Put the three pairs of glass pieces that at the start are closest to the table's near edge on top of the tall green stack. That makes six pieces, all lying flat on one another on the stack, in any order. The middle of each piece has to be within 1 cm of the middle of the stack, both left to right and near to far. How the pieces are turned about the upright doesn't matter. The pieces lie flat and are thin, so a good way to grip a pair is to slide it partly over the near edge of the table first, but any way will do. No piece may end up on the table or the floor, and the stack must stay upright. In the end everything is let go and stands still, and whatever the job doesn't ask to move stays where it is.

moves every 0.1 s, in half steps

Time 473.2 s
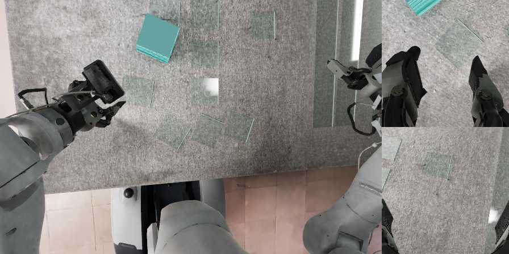C604 R619609284479557579596498528121e616604164 L484632258552575541554508416050e442594155

L547538469493538511500
L549536471493536511500
L549534471495536511500e466482544
L547534473495536511500e461476550
L543538471493538513500
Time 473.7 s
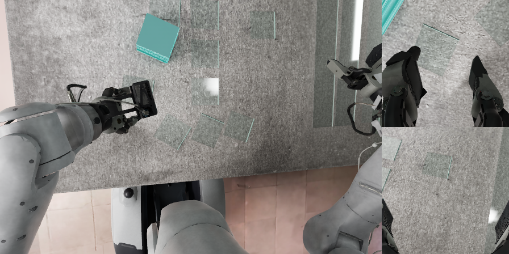C604 R619609284479557579596498528121e616604164 L496641250555582519524507403050e433590165

L549536471493538511500
L549534473493536511500e483480566
L549534473495536511500e476470577
L541536474495538513500
L541538472495538513500
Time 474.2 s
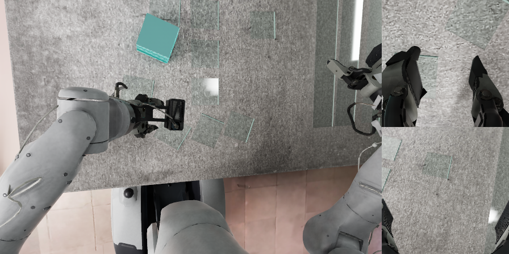C604 R619609284479557579596498528121e616604164 L508649243551586499495502400050e431586180

L543536473495536511500
L543538473493538511500e512462597
L544538475493538513500e525458602
L542538479495538513500
L544540477495538513500
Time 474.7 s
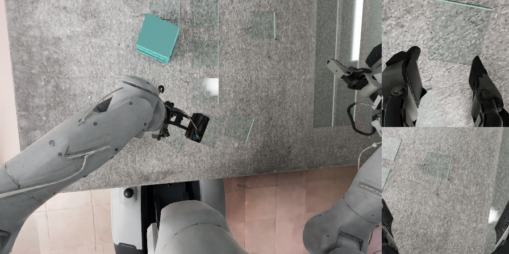C604 R619609284479557579596498528121e616604164 L520659235538590478460494408050e437577204

L538542478495536513500
L532538483497532510500
L519530490499524508500
L513526493499518506500
L509524493499516506500
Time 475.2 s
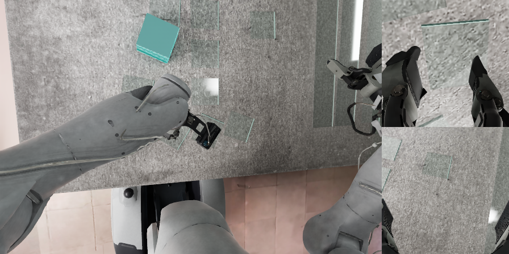C604 R619609284479557579596498528121e616604164 L527667231526591468442488419050e450571218

L510522495499514506500e542480532
L506512499500510504500e531478525
L502510502
L502512500
L504516498
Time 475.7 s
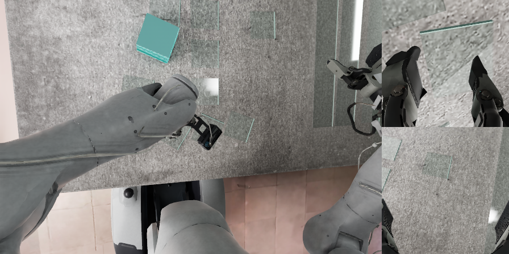C604 R619609284479557579596498528121e616604164 L528671231523591466438487423050e456568223

L504514496e518480518
L502512498e520474522
L494512505
L496510502
L500504500e511488509
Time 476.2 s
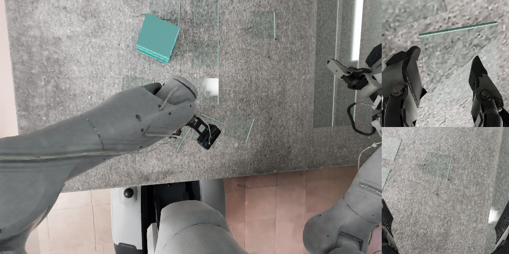C604 R619609284479557579596498528121e616604164 L529673230523591466438487423050e459566225

Le509488509
hold
hold
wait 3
L502506500
L504512500
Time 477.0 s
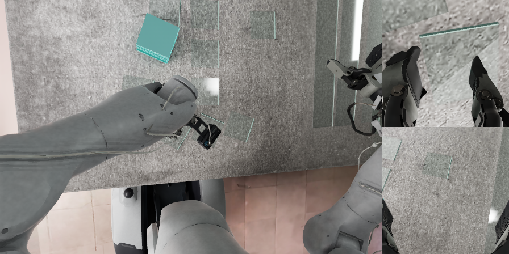C604 R619609284479557579596498528121e616604164 L529674231523591466438487423050e461565226

L504510500500502500500
L502506498e520482514
L500504498e520476516
L494504503
L494504503
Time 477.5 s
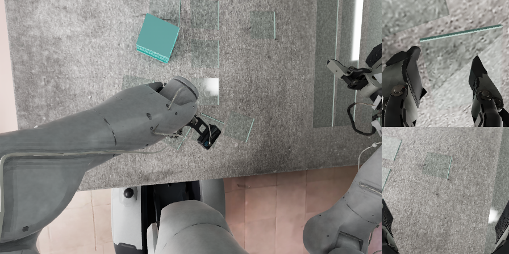C604 R619609284479557579596498528121e616604164 L529675230522591466437487423050e464563228

hold
Le509490505
Le509490505
L496502500
hold
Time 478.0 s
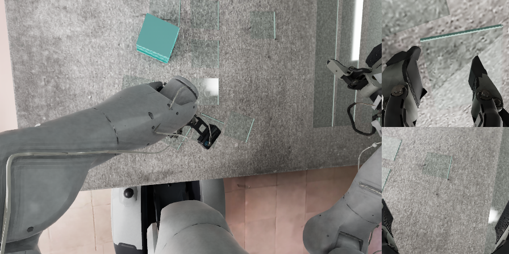C604 R619609284479557579596498528121e616604164 L529675230523591466437487423050e465561228

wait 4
L498498498
L493498493
L488498485498502500500e501482508
L486498481498504500500e503478510
L486500479500508500500
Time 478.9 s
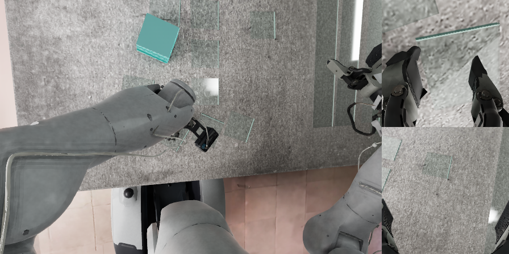C604 R619609284479557579596498528121e616604164 L528675228522591466436487424050e465559229

L485500473500508500500
L481498470498508500500
L474498466498510500500e495482507
L472500463500512500500e495480507
L465500457500516502500
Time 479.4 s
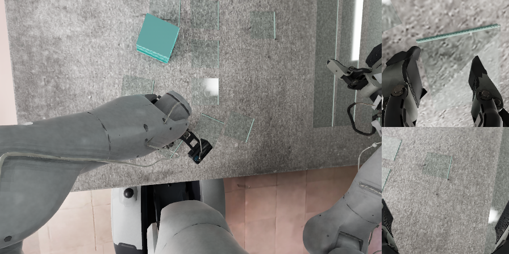C604 R619609284479557579596498528121e616604164 L523675220519591464429487431050e462556230

L463498454498516500500
L457498452498516500500
L455498450498516500500
L455498450498516500500
L453498453498516500500
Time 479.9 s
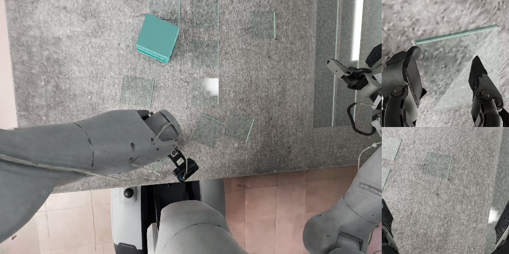C604 R619609284479557579596498528121e616604164 L512675209514591462420487442050e457554230

L451498455498516500500
L451498455498516502500
L451498459498516502500
L452498463500516500500
L454498467500514500500
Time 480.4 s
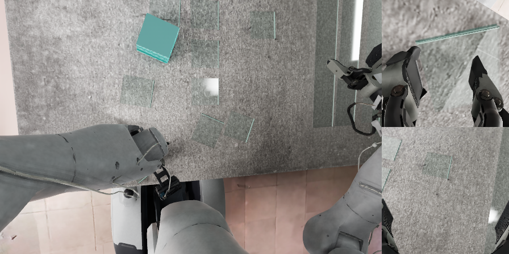C604 R619609284479557579596498528121e616604164 L502675200508592461413488453050e453552230

L456498466498512500500
L461498472498510500500
L461498476498510500500
L466498479498510502500
L468498481498508502500
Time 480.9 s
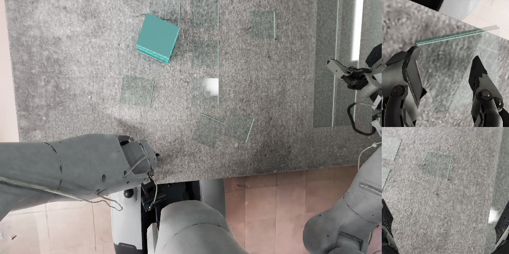C604 R619609284479557579596498528121e616604164 L493675194504591459408487463050e450550229

L470498481500508500500
L468498481500508500500
L468498481498508502500
L470498485498506502500
L470498485498506500500e483498494
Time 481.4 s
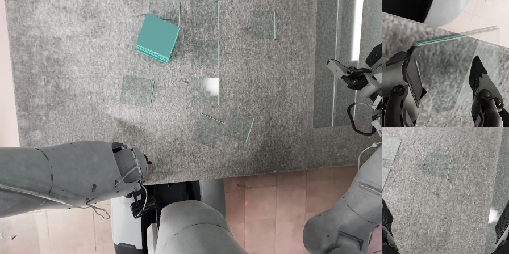C604 R619609284479557579596498528121e616604164 L486675190501591460406487469050e448549229

L470498485498506500500e481498494
L481498488
L485498488498504500500
L485498490
L485498492498504502500
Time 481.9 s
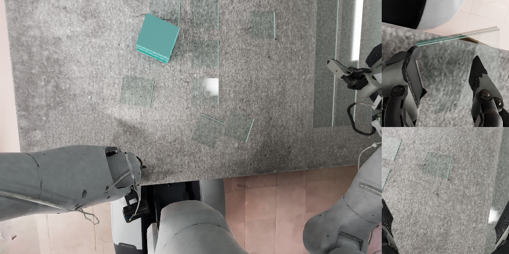C604 R619609284479557579596498528121e616604164 L482675188499591459405487473050e446548228

L494498497
hold
L500488500
L500480500
L500484500
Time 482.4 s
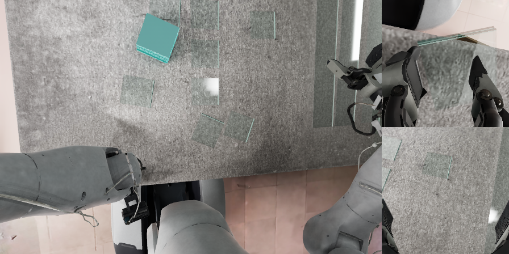C604 R619609284479557579596498528121e616604164 L481674188498591459404487474050e445547228

L498494500
hold
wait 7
L495496492511490493500
L491494487523480486500
L484492478526476483500
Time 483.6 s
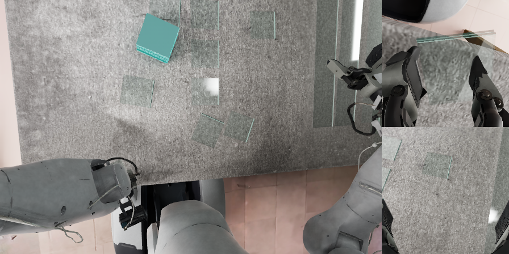C604 R619609284479557579596498528121e616604164 L480673187508595470406496465050e438546224

L486492479527476485500
L483492474525476485500
L483494472524476483500
L479498470524476483493
L479500468525476485493
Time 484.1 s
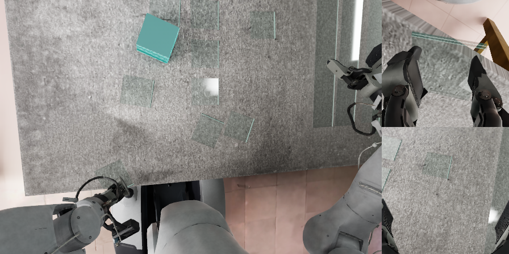C604 R619609284479557579596498528121e616604164 L477671183526597498417521448046e422546211

L478500466523476486492
L480502464523476486500
L476506466525476485495
L476510464525476485500e475542436
L476514464525478487494
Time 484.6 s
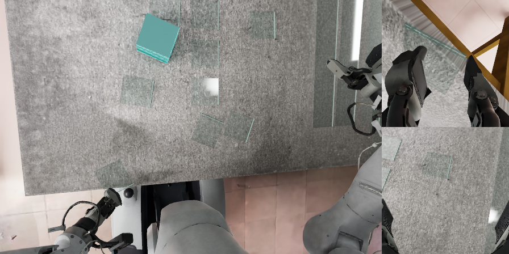C604 R619609284479557579596498528121e616604164 L473672178537589528434546440038e415554197

L481516470525476485500
L486518477525476485494
L490518483525478485500
L499518486524480483500
L499518486524478483500
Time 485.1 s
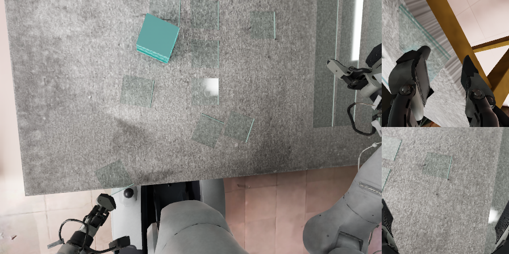C604 R619609284479557579596498528121e616604164 L469675176540573556455568442032e417568185

L502518496527478485500
L506518503525478485500e519550430
L508512503515488490500e504522443
L501506506513486493500
L499500512517484490500
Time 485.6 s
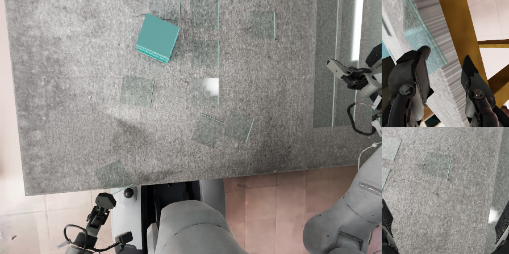C604 R619609284479557579596498528121e616604164 L470677178537557573471582450032e421578172

L507502511517486488500
L509502509515486490500e512518444
L507500511517486490500e511516436
L501500510517482490500
L498502504512488495500
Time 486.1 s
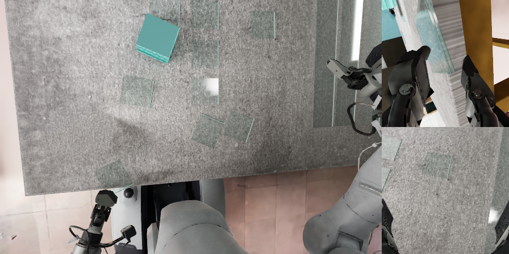C604 R619609284479557579596498528121e616604164 L471677181531543585484590460032e424582161

L504502500504496498500e502496458
Le495494474
L492500499
L496500498
hold
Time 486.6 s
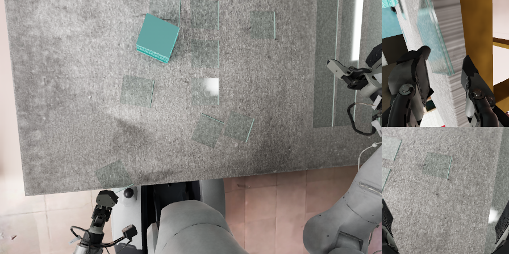C604 R619609284479557579596498528121e616604164 L471677181531542585485591461032e424582157

hold
hold
hold
hold
L500500498500500500480
L500500500500500500480
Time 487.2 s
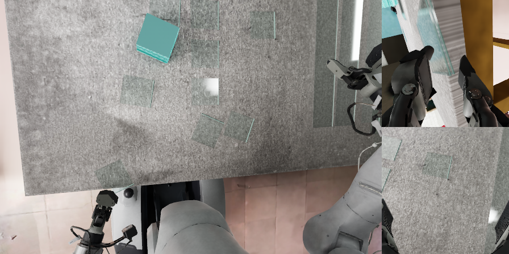C604 R619609284479557579596498528121e616604164 L471677181531542585485591461025e424582156

L500498500500500500475
L500496500500500500486e493490475
L500488500500500500489e487482471
L496480498500498500490
L499466508500502498490
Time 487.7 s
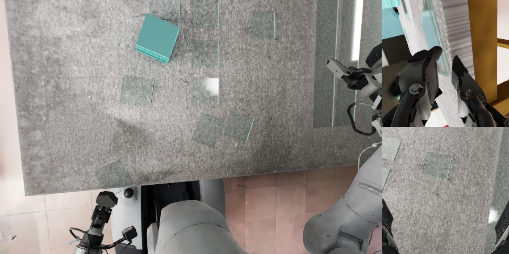C604 R619609284479557579596498528121e616604164 L471674181531541585485591461010e422579153

L504454518502504498491
L508450539506508495492e467462508
L514454553506512495494e469462511
L511462565508512495495
L513466569508512495500
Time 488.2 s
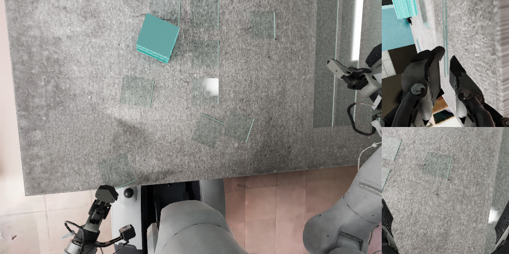C604 R619609284479557579596498528121e616604164 L474664191541537583484593466005e414570157

L516468575508512495500
L518470573508512495496
L518474573508512495496
L518476573508514495496
L518476573508514495496e493488513
